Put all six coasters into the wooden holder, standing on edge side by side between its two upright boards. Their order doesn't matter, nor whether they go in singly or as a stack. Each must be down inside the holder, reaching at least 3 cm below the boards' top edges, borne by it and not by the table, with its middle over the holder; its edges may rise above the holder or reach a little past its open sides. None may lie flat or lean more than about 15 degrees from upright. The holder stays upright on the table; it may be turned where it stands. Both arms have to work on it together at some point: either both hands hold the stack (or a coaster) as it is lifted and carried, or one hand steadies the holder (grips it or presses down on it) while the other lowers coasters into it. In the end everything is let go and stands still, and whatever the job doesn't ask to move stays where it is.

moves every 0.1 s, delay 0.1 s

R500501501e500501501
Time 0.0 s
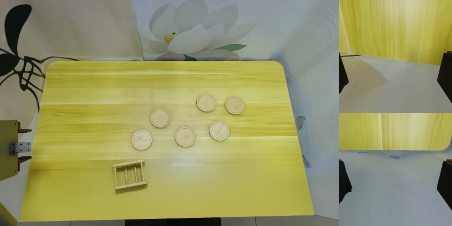C572 R618605305498600503497497600072e621488239 L401662278499596529502529404072e416654214

R499503505501496500500e498502503
R498509510503492499500e497504506
R497514513504490498500e496506509
R495518517505486498500e494509512
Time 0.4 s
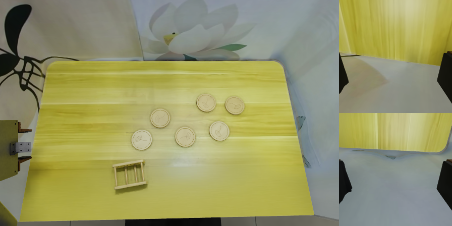C572 R618608309498600506490493599072e620490241 L401662278499596529502529404072e416654214

R494522520505483498500e492512515
R492526522506481497500e491514518
R490530524507478496500e491517519
R487533524507475496500e490519521
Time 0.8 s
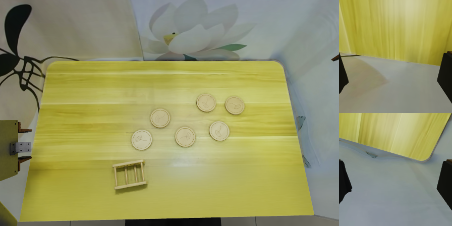C572 R615619318499599516463485591072e617496248 L401662278499596529502529404072e416654214

R484535524508474496500e489522522
R481538523509472496500e489524522
R478539521509470495500e489526522
R475540519509470495500e488529522
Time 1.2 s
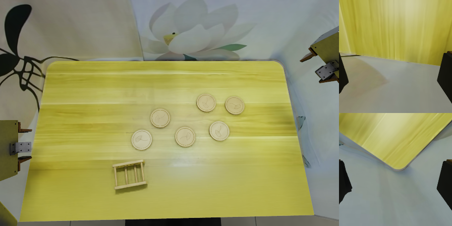C572 R608634330495596529427477565072e612505258 L401662278499596529502529404072e416654214

R471542515509469496500e488531522
R468542511510469496500e489533521
R467541506510469496500e489533519
R464539502511469496500e489534517
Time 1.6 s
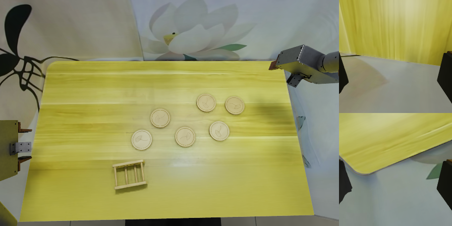C572 R595652337485590540405475519072e607519267 L401662278499596529502529404072e416654214

R462538498512470497500e488535515
R462535493511471498500e491534514
R463533490511473498500e492534512
R463530487512475499500e491534510
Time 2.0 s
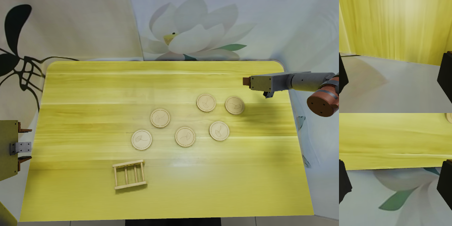C572 R576669335466582546408481465072e603536273 L401662278499596529502529404072e416654214

R465527484512477500500e492532508
R467523481512479500500e493530506
R469519481511482501500e494527505
R473516482510484501500e495525503
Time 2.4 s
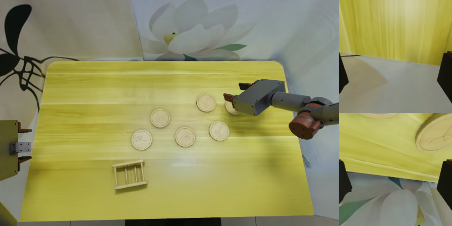C572 R563677329452574547423489438072e600548276 L401662278499596529502529404072e416654214

R477512484509487501500e495521502
R480509485508489501500e496517501
R484507487506491500500e497514501
R489505491504494500500e498510500
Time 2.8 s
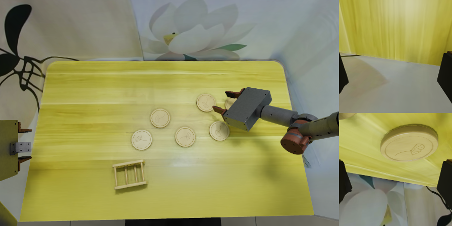C572 R554683322441567546436497423072e598557277 L401662278499596529502529404072e416654214

R493502495503497501500e499506500
R498500499e500502500
hold
hold
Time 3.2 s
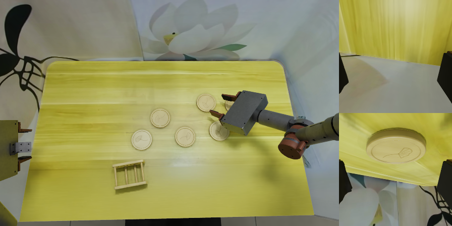C572 R552684320439565546439499420072e597560277 L401662278499596529502529404072e416654214

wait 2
R496504502
R493509503
R493511502
R494511503e509512503
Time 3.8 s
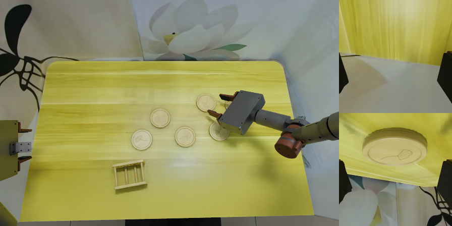C572 R550686321439564546440500420072e597562277 L401662278499596529502529404072e416654214

R495512503e512513503
R495508503
R496506503
R494504504
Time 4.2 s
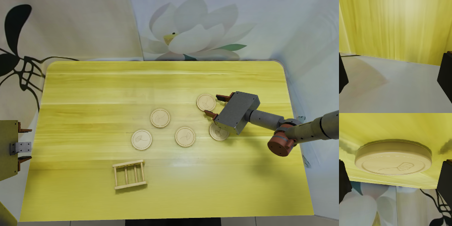C572 R548690322439564546439500420072e599566278 L401662278499596529502529404072e416654214

R493502505
R494501505e508503502
R494501505e510503502
R496500504
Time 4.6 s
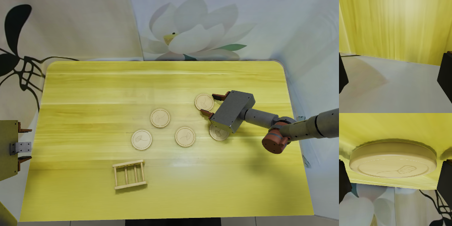C572 R545691324439564546440499420072e600568278 L401662278499596529502529404072e416654214

hold
R500500500500500500489
R500500500500500500489
R500499500500500500491
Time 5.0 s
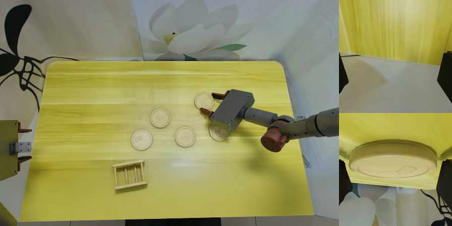C572 R544691324439564546439499420071e601568278 L401662278499596529502529404072e416654214

R500499500500500500491
R500500500500500500491
R500499500
R500497500
R499491500
R500487500e508488501
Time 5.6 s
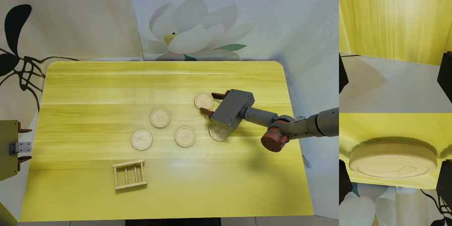C572 R544690324439564546440499420071e601567278 L401662278499596529502529404072e416654214

R504479492e510478501
R509472483
R505482490
R501495499
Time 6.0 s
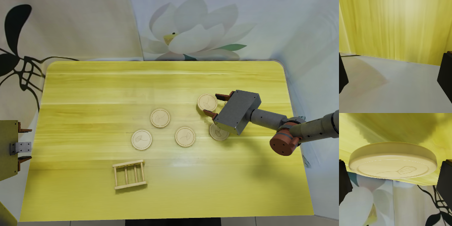C572 R546682320439565545440499420071e603559278 L401662278499596529502529404072e416654214

hold
hold
R501500494e500500500
R505502477499502502490e501501500
R512503458499505503490e502504501
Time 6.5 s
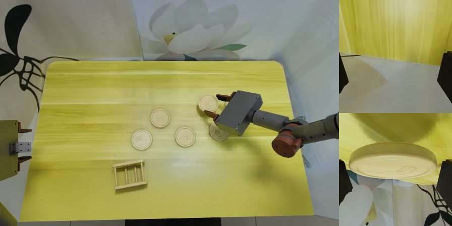C572 R547681317438564546439499420071e603558278 L401662278499596529502529404072e416654214

R519502448499506501490e503504501
R523499449500506499490e503504501
R524497457500506497490e503504501
R518498471499504497490e502502500
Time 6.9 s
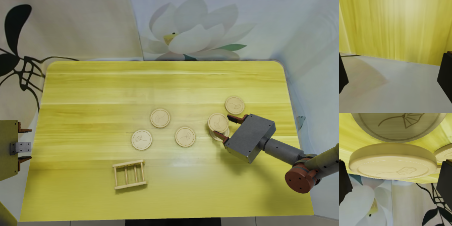C572 R557681295444564552432500427071e604560279 L401662278499596529502529404072e416654214

R507499491e500500500
hold
hold
hold
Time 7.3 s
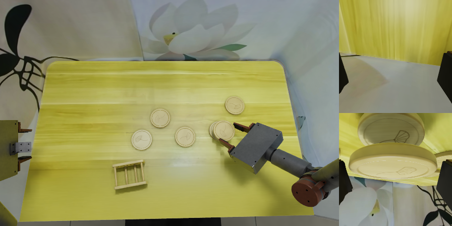C572 R559681292445565552431500428071e604560279 L401662278499596529502529404072e416654214

hold
R497504503
R495509506
R495510508
R496509506
R497510504e506511501
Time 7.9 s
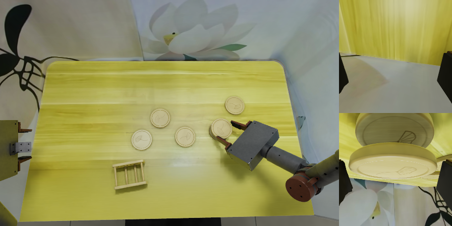C572 R557684295445565553430500428071e604563279 L401662278499596529502529404072e416654214

R498511502e507512502
R500509501
R500507500
R500504500500500500514
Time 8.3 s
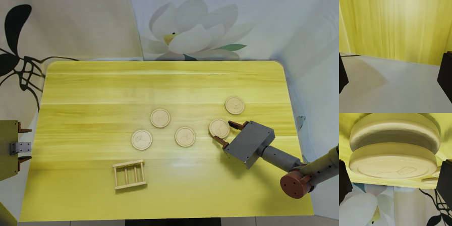C572 R556688296445565553430500428071e605566279 L401662278499596529502529404072e416654214

hold
hold
hold
hold
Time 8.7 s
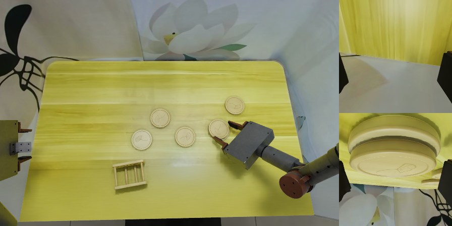C572 R556688296445565553430500428073e606566279 L401662278499596529502529404072e416654214

hold
R501499498
R503497497
R504491496
R505486496
R503479498
R501472500
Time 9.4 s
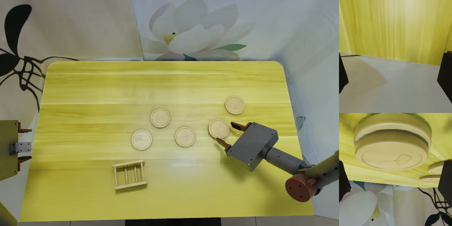C572 R558683294445565552431500428073e606563279 L401662278499596529502529404072e416654214

R499483502
R499495502
hold
hold
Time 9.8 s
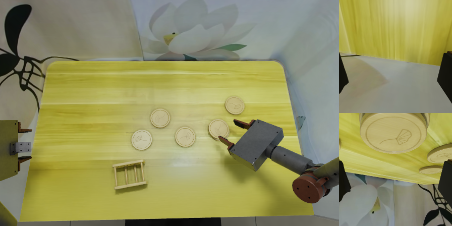C572 R558678294445565553431500428073e606557279 L401662278499596529502529404072e416654214

R511503513500505500500e500500500
R536508541499517499500e497500500
R552508559500525500500e495498499
R541502547501520501500e496499500
R517500519501508500500e498499500
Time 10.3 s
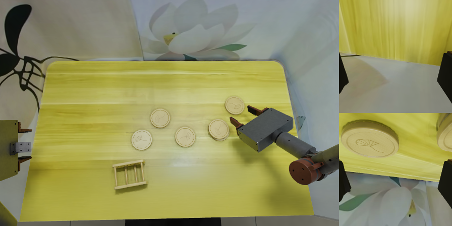C572 R575681314463565566413500451073e605557279 L401662278499596529502529404072e416654214

R503499504
hold
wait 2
R499506502
R498512504
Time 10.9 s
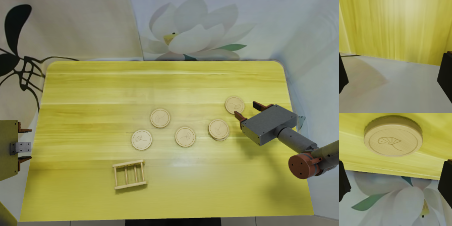C572 R576681315463564567412500453073e605558279 L401662278499596529502529404072e416654214

R499513504
R499513503
R499511503
R499510503
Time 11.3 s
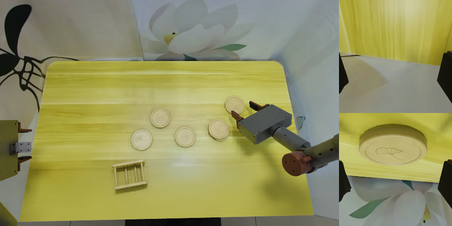C572 R575686317463564567412500453073e605562279 L401662278499596529502529404072e416654214

R498512504e506511501
R497509504e506509501
R498506504
R497503506
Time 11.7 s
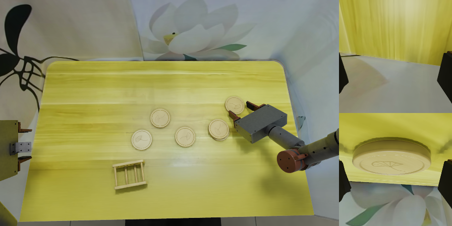C572 R574690319463564567412500452073e606566279 L401662278499596529502529404072e416654214

R497502507
R497501507
R497501506
R498501504
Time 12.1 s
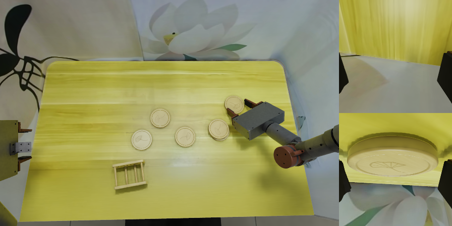C572 R572691321463564567412500452073e606567279 L401662278499596529502529404072e416654214

R499500502
R499500501500500500488
R500500500500500500488
R500500500500500500490e505500501
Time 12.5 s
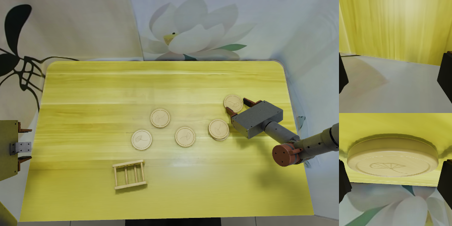C572 R572691322463564567412500452072e606567279 L401662278499596529502529404072e416654214

R500500500500500500490
R501500500500500500490
R500498500
R500497500
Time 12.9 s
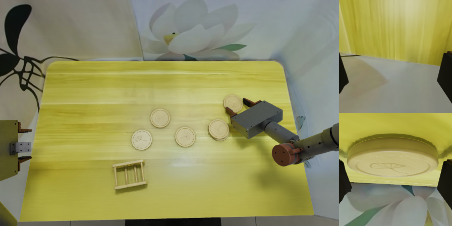C572 R572691322463564567412500452072e606567279 L401662278499596529502529404072e416654214

R500492500
R500487500
R495479492
R492473483
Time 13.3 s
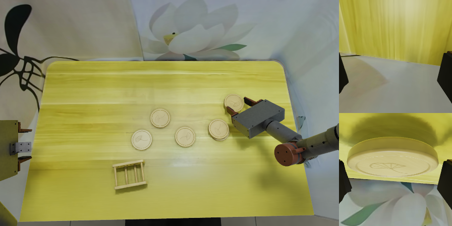C572 R572687321463565567412500452072e606563279 L401662278499596529502529404072e416654214

R494483489
R497495498
hold
hold
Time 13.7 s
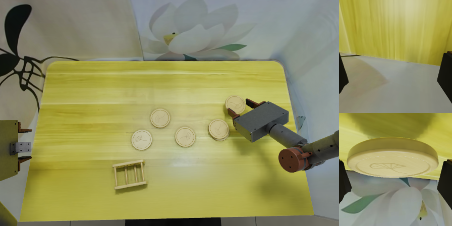C572 R570682317463565567412500452072e604557279 L401662278499596529502529404072e416654214

hold
R493499485500495499490e502500500
R478497452500483499490e501500500
R468492428499475500490e501500500
R475491439499479501490e501499500
R490495474500491501490e501500500
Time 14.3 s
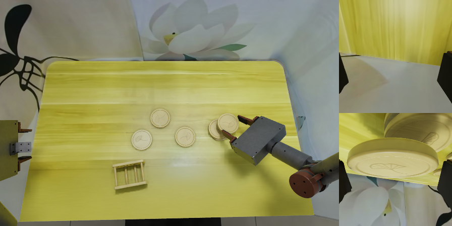C572 R561679296448565555428500431072e604558279 L401662278499596529502529404072e416654214

R499500495
hold
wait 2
R496504503
R494508507
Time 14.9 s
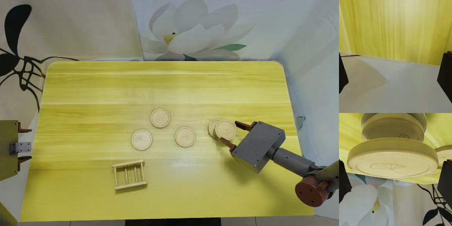C572 R559679294445564553431500428072e604558279 L401662278499596529502529404072e416654214

R493509507
R493508506
R496509504
R497511502e507511502
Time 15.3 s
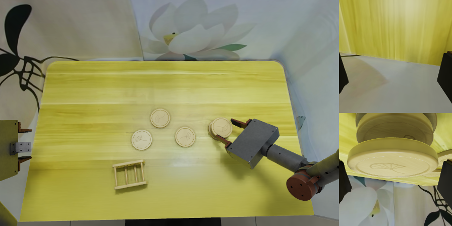C572 R557682296445564553431500428072e604561279 L401662278499596529502529404072e416654214

R499509501e509510502
R500507501
R500504500499500500514
hold
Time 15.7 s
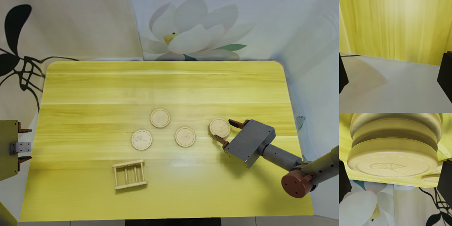C572 R556686296445565552431500428073e605564279 L401662278499596529502529404072e416654214

hold
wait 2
R501498498
R503496497
R504491496
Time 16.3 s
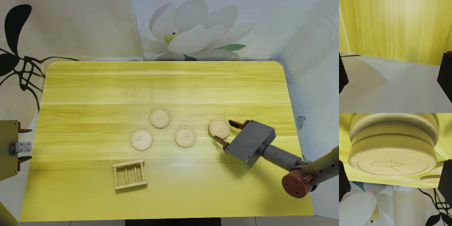C572 R556685295445565552431500428074e605563279 L401662278499596529502529404072e416654214

R504487496
R493479496
R482473495
R486483497
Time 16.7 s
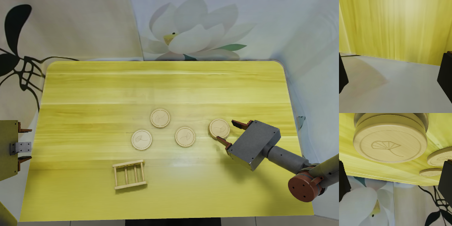C572 R554677294445565552431499428074e605558279 L401662278499596529502529404072e416654214

R496495500e503498500
Re506502501
hold
hold
